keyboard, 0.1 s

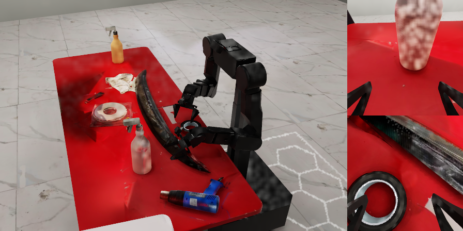R 55 1144 1642, -28 80 -53, -88 0 48, 100. L -22 1117 1316, -86 38 -33, -35 3 94, 99. Camera 1208, 0 56 83, 100 0 0

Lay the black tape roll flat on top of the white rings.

L> x1
